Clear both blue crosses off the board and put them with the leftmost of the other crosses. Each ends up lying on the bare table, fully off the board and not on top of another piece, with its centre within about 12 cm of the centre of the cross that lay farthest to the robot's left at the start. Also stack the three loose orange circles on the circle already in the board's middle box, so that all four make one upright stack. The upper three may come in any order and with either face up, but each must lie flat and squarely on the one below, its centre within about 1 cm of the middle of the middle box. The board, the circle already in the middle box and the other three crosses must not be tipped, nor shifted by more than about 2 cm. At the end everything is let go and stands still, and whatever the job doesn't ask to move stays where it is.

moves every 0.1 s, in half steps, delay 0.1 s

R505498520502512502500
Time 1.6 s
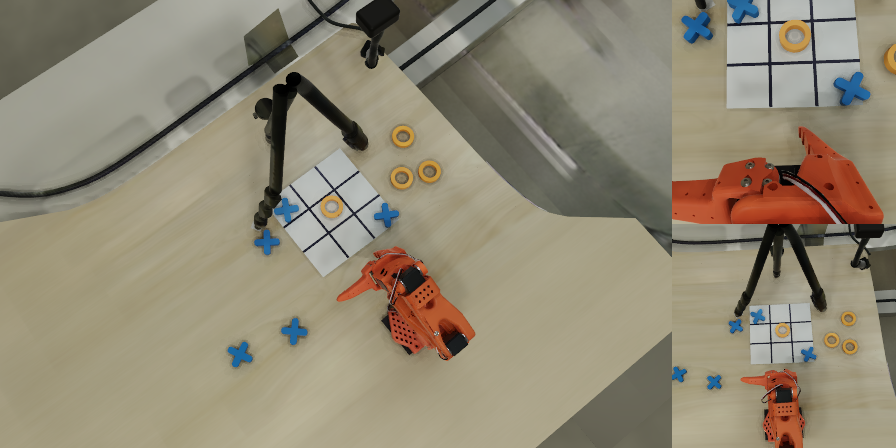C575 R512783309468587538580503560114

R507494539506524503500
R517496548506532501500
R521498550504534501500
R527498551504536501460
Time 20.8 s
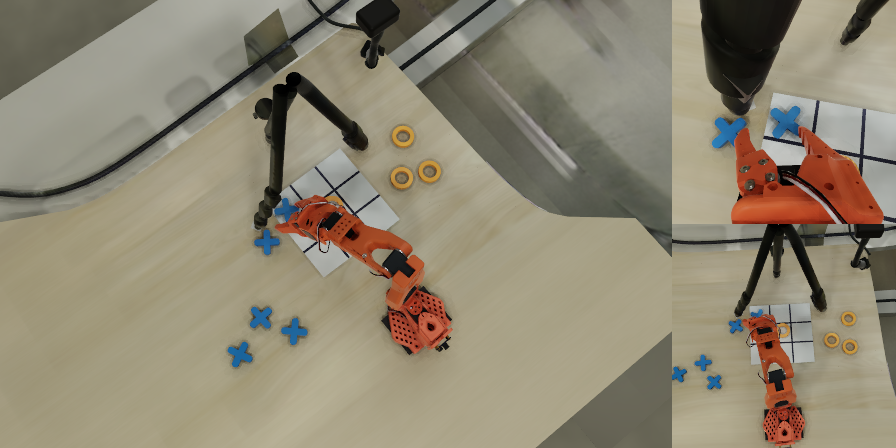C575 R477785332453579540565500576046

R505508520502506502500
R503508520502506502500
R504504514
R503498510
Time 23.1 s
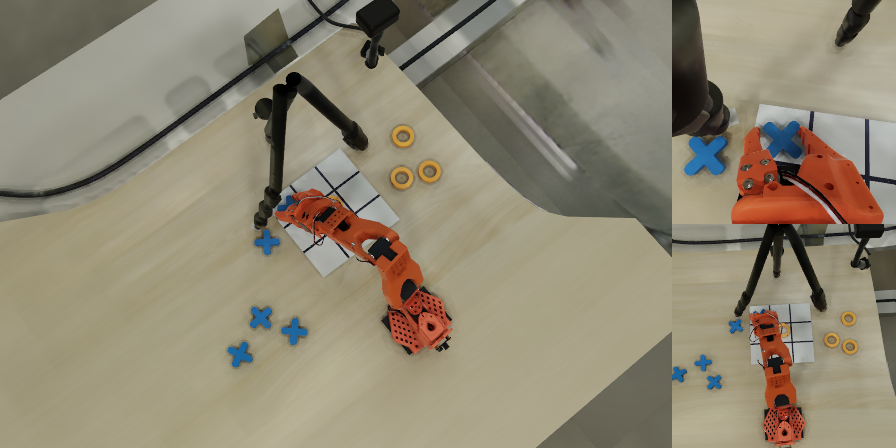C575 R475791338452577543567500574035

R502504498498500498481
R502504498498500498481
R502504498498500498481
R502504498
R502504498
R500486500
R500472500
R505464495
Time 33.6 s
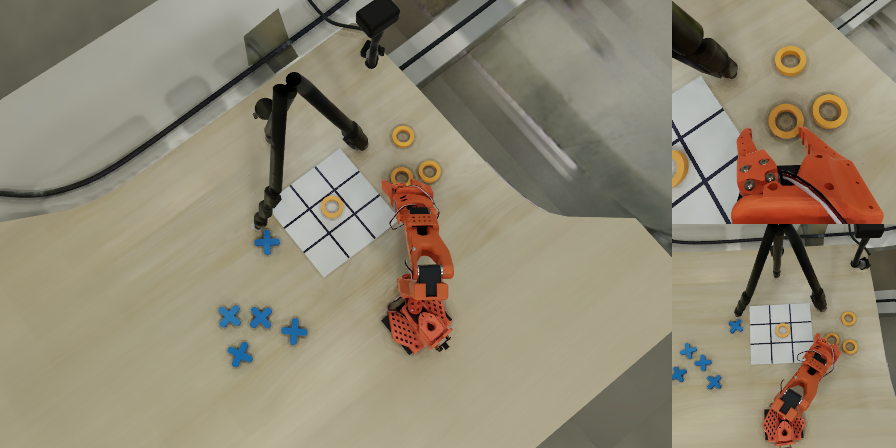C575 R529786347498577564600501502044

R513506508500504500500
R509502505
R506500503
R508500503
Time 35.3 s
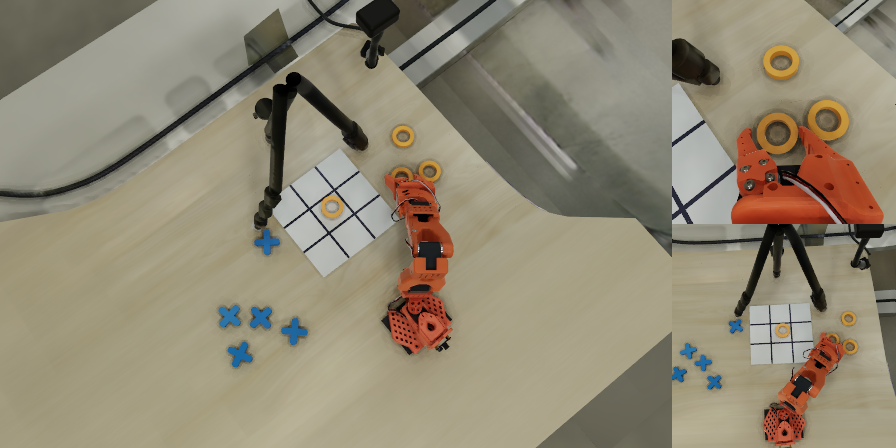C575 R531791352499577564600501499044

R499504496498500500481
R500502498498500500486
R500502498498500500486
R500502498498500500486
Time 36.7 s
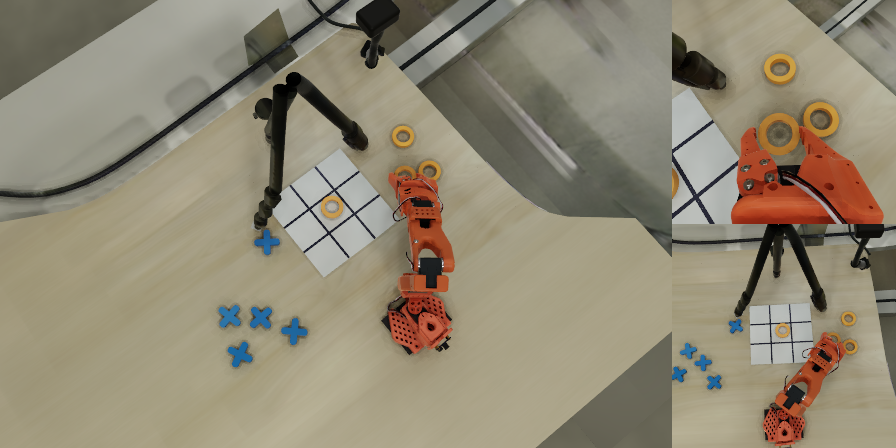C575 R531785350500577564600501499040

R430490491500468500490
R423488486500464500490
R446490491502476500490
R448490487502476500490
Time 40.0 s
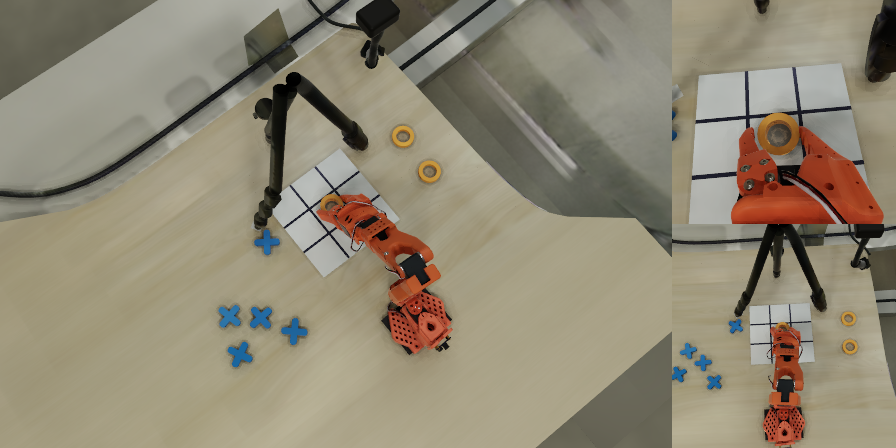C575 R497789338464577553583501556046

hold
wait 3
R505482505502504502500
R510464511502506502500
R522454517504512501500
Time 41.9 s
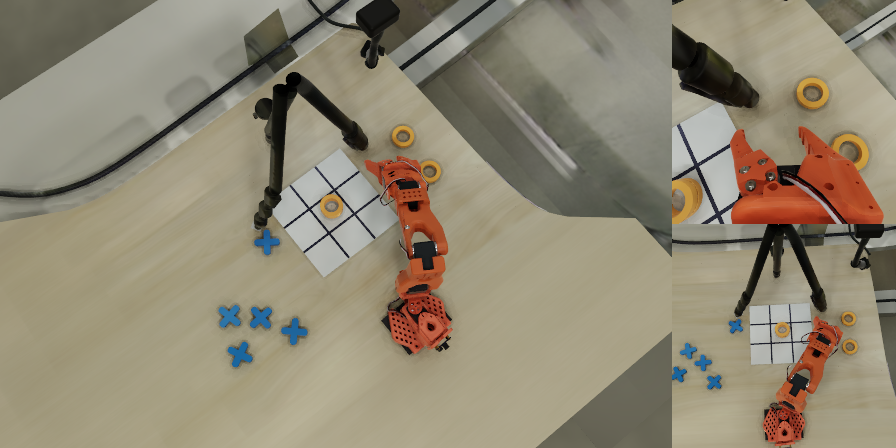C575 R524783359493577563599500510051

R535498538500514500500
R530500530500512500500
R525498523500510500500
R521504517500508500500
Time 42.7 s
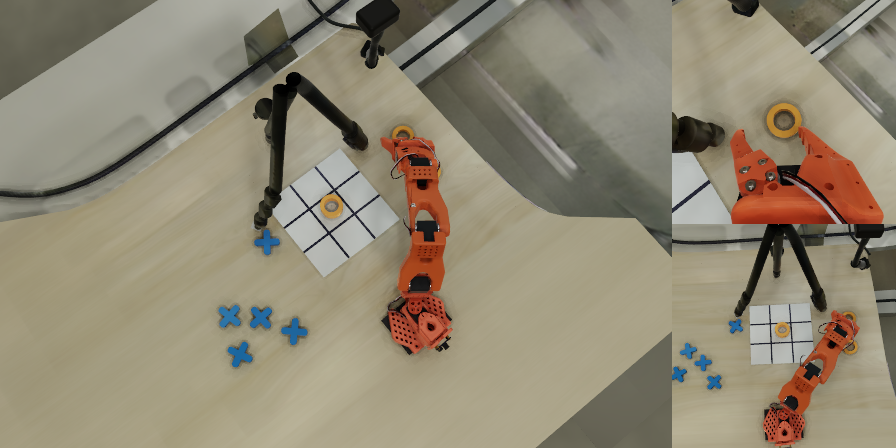C575 R531785369499578563600500501051

R514506512504504499500
R513506510
R511502507
R508498503
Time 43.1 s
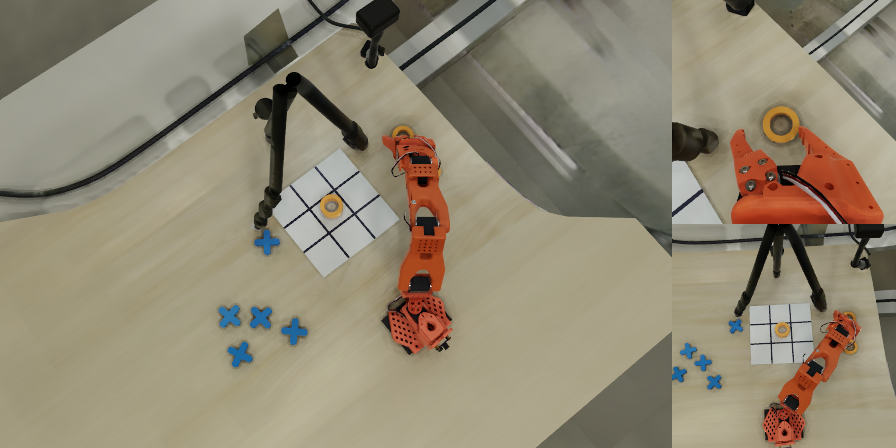C575 R532787370500578563600500500051

R508498503
R508498503
R508498503
R508496503
R506498501
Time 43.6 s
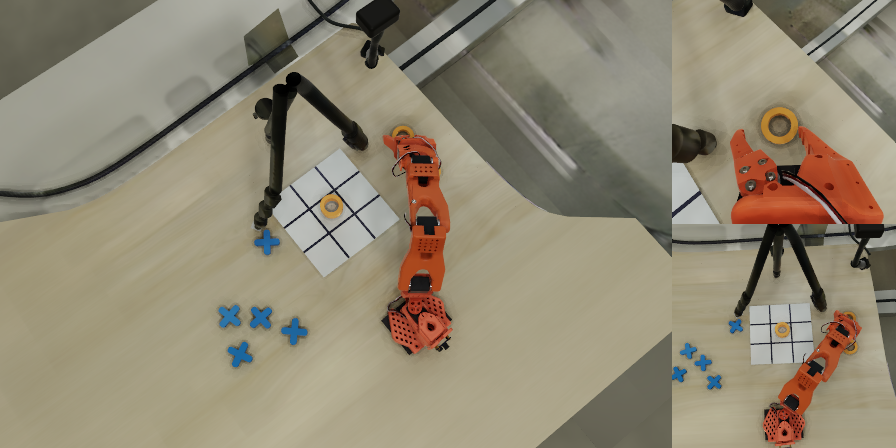C575 R532787370500578563600500499051

hold
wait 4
R503508506500502500500
R504516514498502500500
R504522514
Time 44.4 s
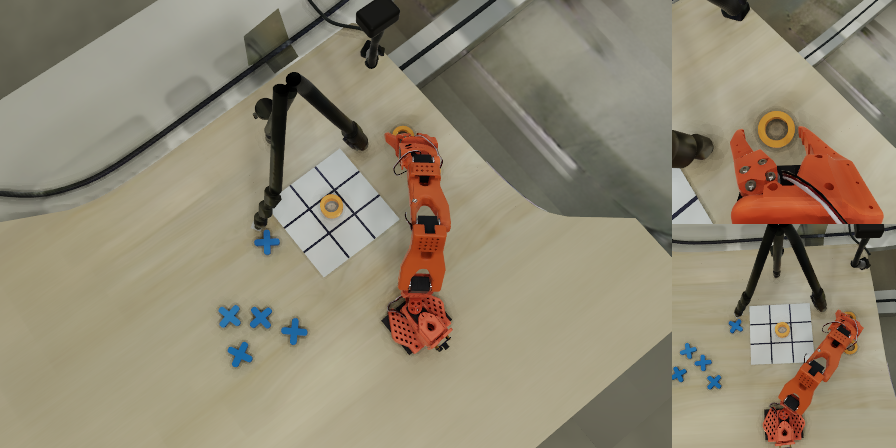C575 R533787372501577564600500498051

R504520512500502500500
R502522502
R502522498
R499514496496500501475
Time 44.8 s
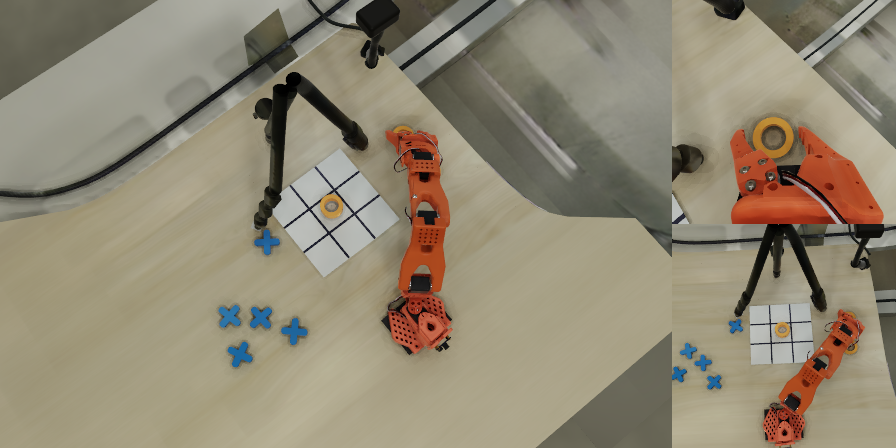C575 R534791374501576565600500498051

R499508496496500501475
R499504496498500500484
R499506496496500501487
R500504498498502500487
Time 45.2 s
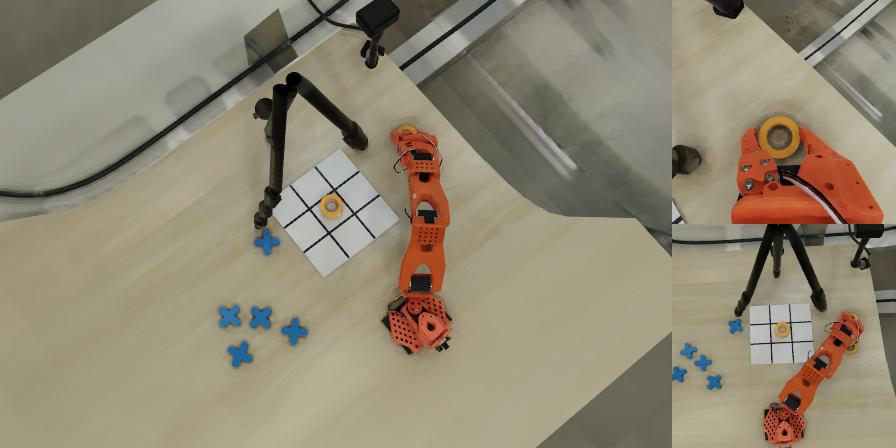C575 R534791374501576565600500498040

R500504498498500500487
R500488498
R500472498
R501462492
R500458488
R499476490
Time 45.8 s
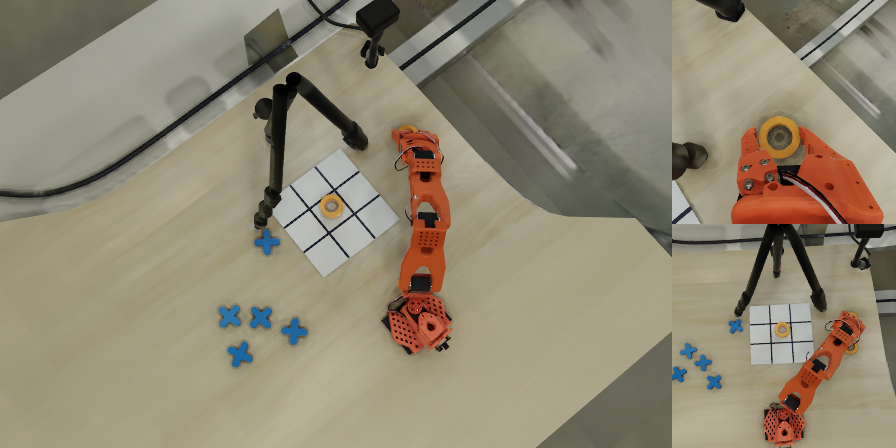C575 R534787373502577563600500497040

R498490498
hold
hold
hold
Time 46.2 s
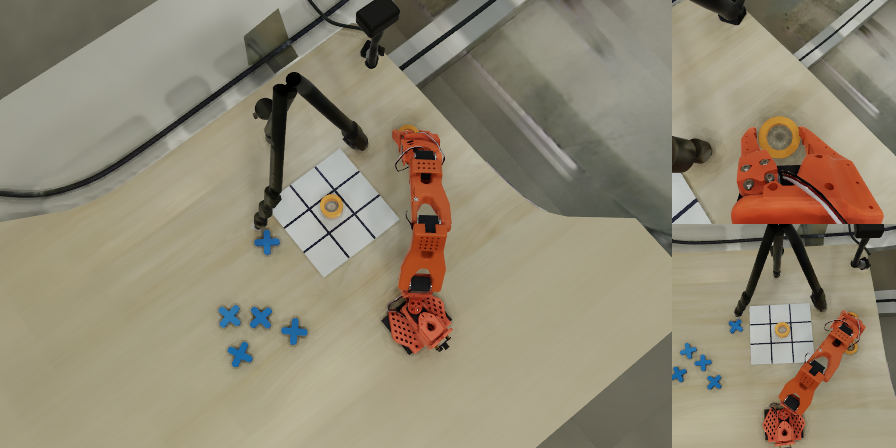C575 R534786372502577563600500497040

R481496482502494500490
R467494466502490502490
R456492457504484499490
R447492451502480500490
R454492456502482502490
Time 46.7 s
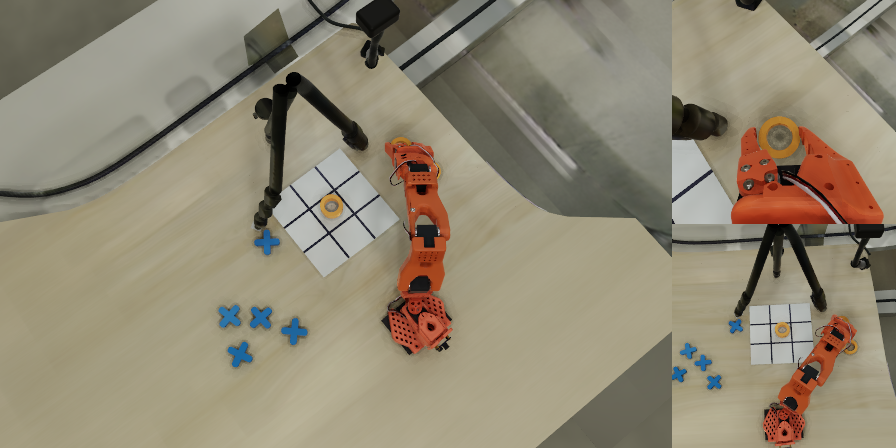C575 R529785364498578563600500503040

R450490460502480500490
R442490457500476500490
R442490459500476500490
R442488461500474500490
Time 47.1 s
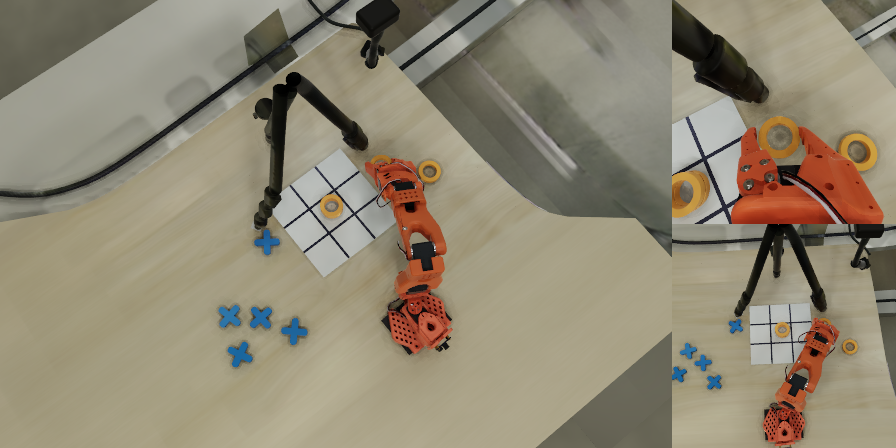C575 R519784355489578562598500518040

R436484462502470502490
R449490466500476500490
R451492466500474500490
R444492459500472500490
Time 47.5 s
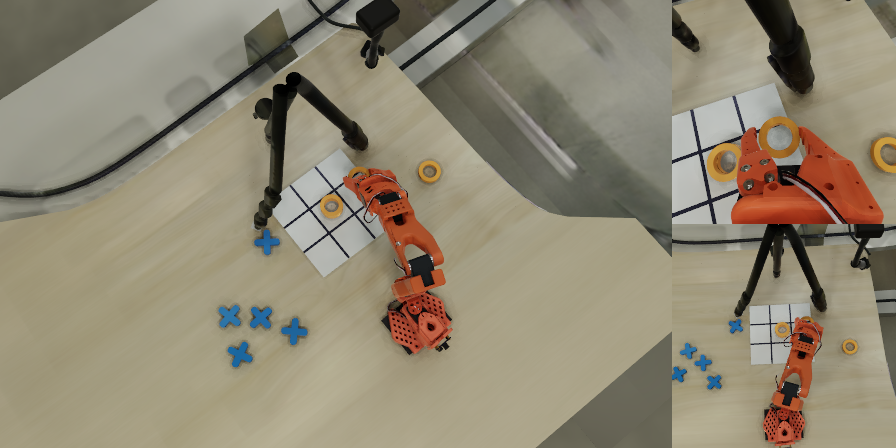C575 R508781349478577559594500535040

R455494466500476502490
R464502471502480502490
R466510472502480502490
R466510474502482502490
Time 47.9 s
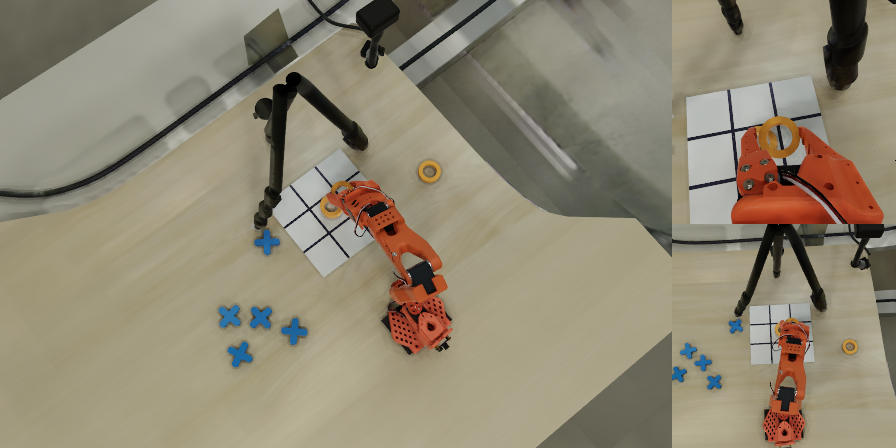C575 R500782342470578555587500549040

R473508479502486502490
R484504486502492502490
R493508493
R496514497500498500490
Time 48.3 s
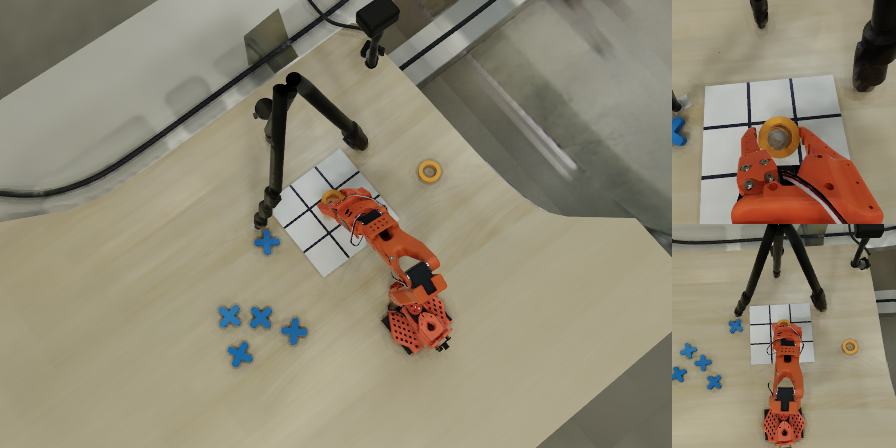C575 R497783339465577553584500555040

R496516497
R495516495
R495516495498496498490
R495516495
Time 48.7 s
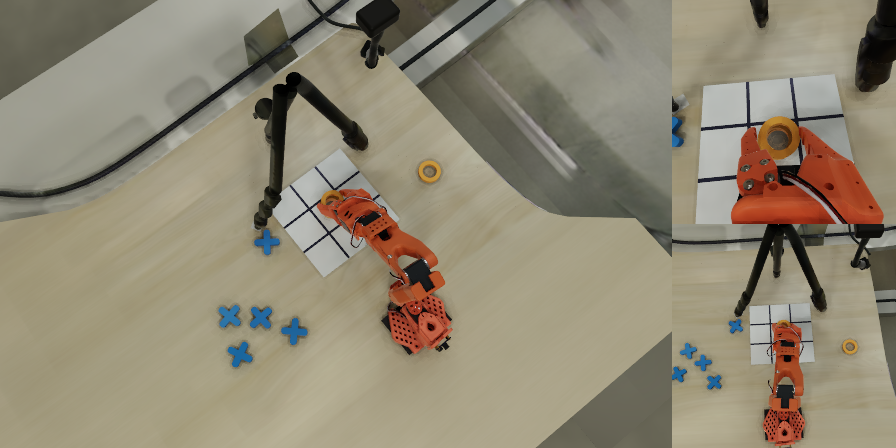C575 R497785339464576554584500555040

R495512495
R495506495
R497506494
R497506494
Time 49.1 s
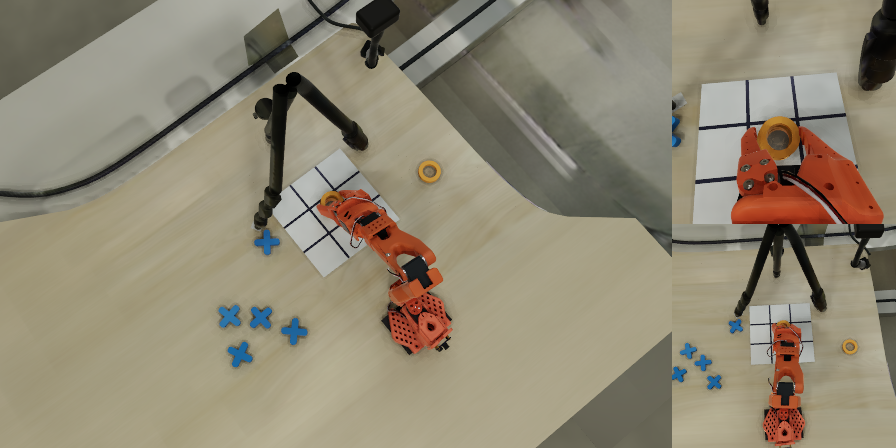C575 R496786339464576554583500555040

R497506494
R495504495
R497504494
R499504496
R500504498
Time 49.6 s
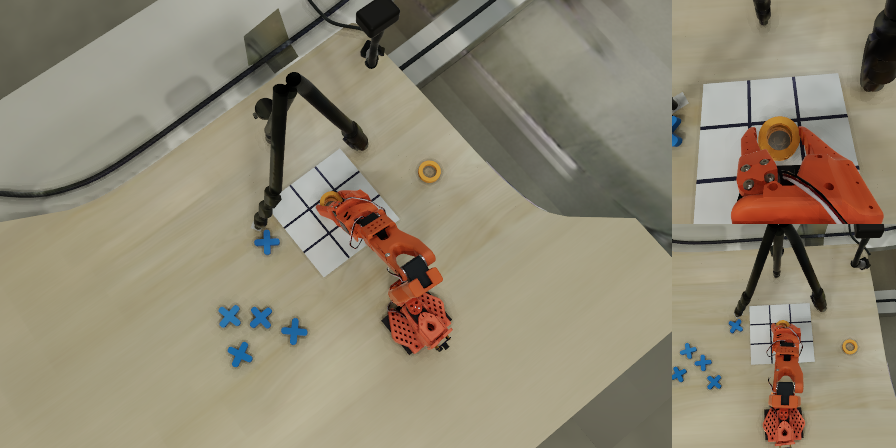C575 R496786339464576554583500556040

hold
R500498498
R500494498
R499502496
R501508496
R502508498
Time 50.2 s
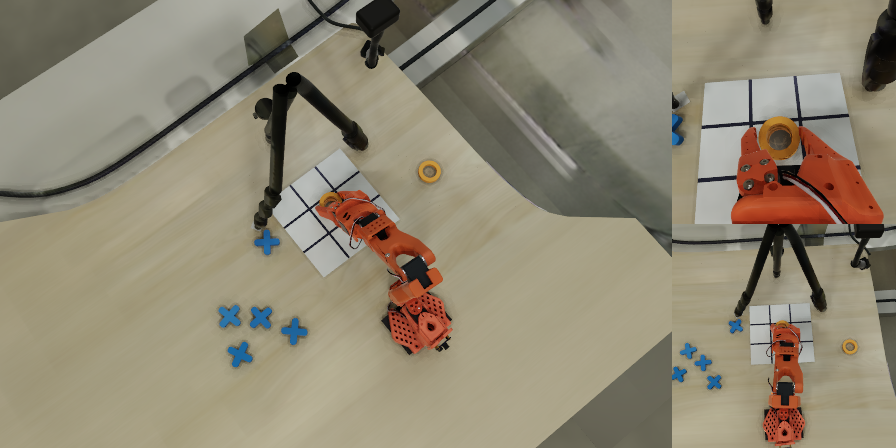C575 R496786339463576554583500556040

R504506497
R504506497
R503506496
R503506496
R504508497
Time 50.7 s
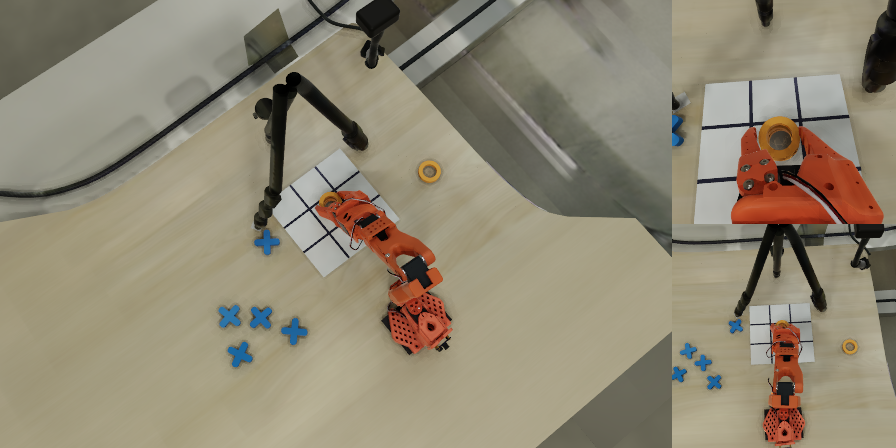C575 R496786339463575555583500556040

R502504498
R502504498
R502504498
hold
hold
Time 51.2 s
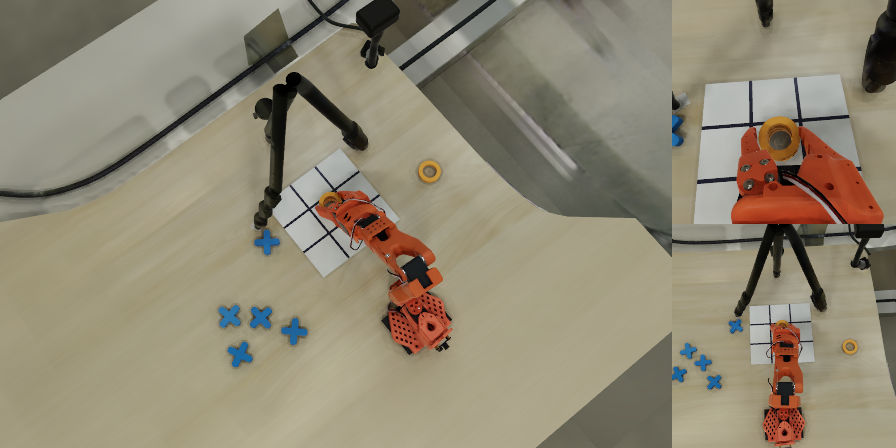C575 R496786339462575555583500556040

R500490500
R497478504502500502490
R498486502
R500496502502500502490
R500500500
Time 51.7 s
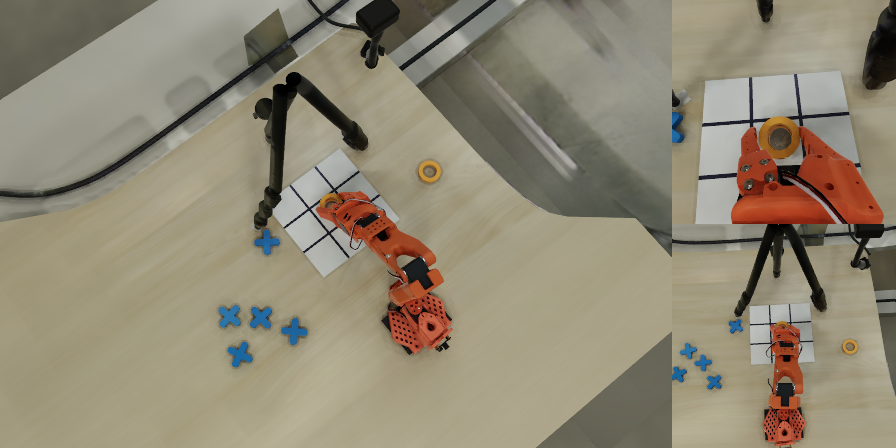C575 R496786338464577553583500556040

hold
hold
hold
hold
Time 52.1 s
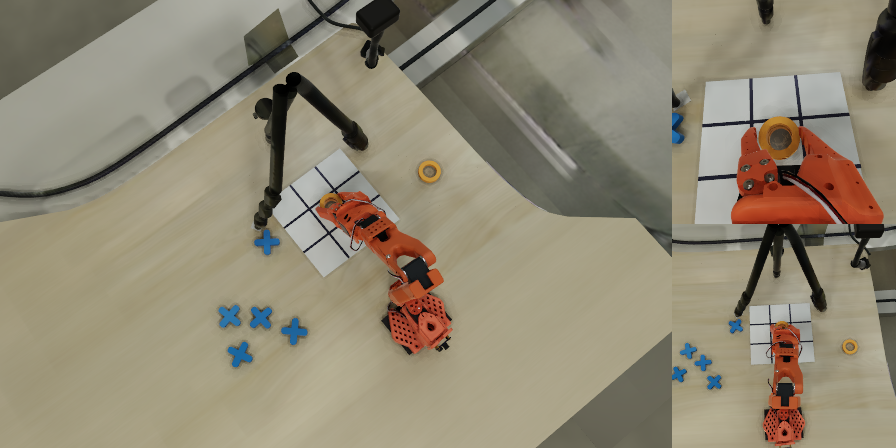C575 R496786338463576554583500556040

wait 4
R500498502500500500514
R498498502500500500512
R500498502500500500509
R495490509
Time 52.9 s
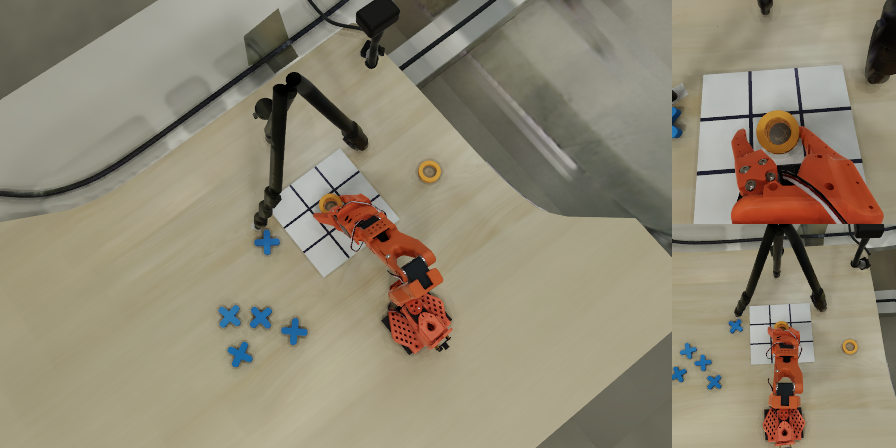C575 R497788337464578552583500556050

R495492507
R499496504
R498496502
R503478508502504502500
R508462513504506501500
R522452515504512503500
R538452513502520502500
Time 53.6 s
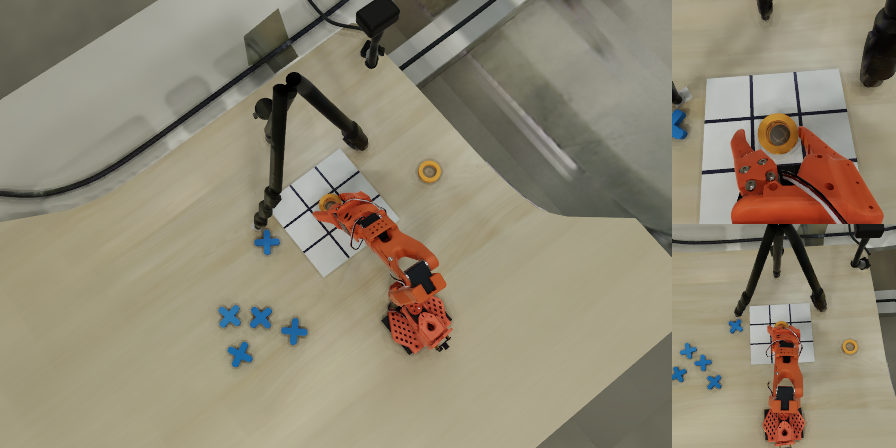C575 R497784337465578552583500555050

R556474525502528502500
R563494536500534500500
R548502526498526498500
R546502526500524500500
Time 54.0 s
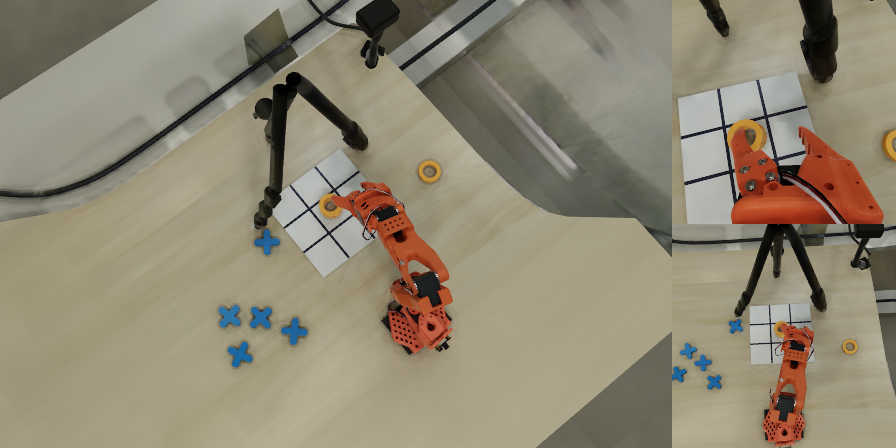C575 R507779342475577558592500540050

R561504532502530500500
R550502526502526500500
R551502521502526502500
R565506521502532500500
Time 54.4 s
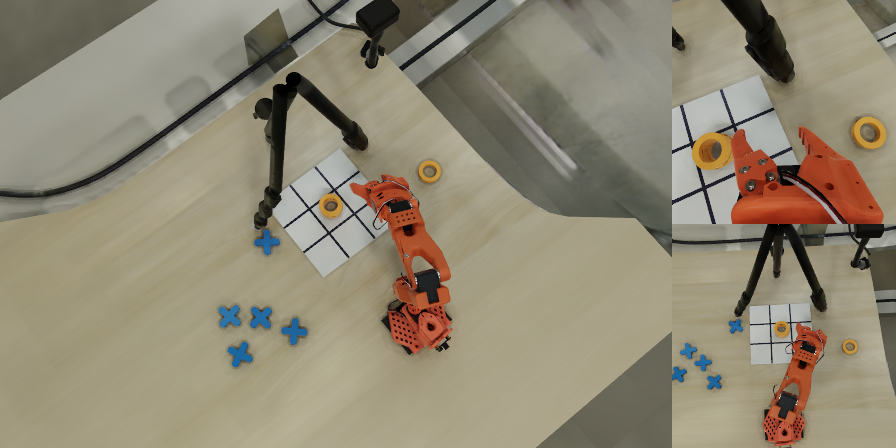C575 R516780347485578561597500524050

R553504517500524500500
R554506513500524500500
R568508513500532500500
R556506511500526500500
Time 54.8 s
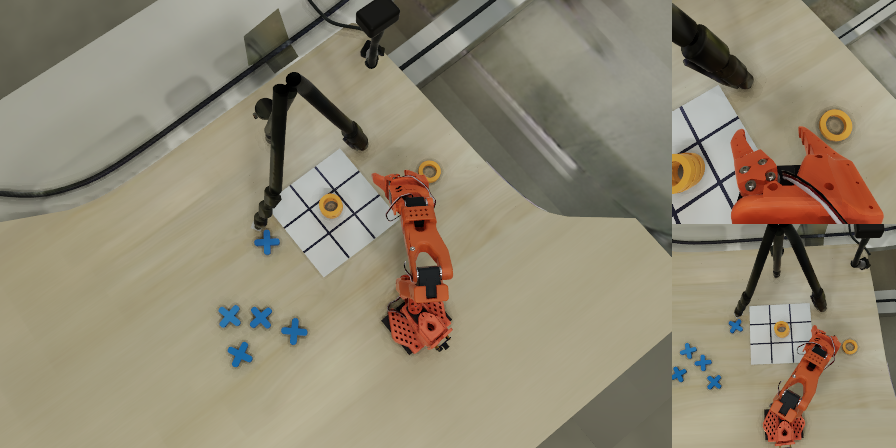C575 R528781350496578563600500505050

R547508506500520500500
R549508505502522500500
R549510504500522500500
R539508503500516500500
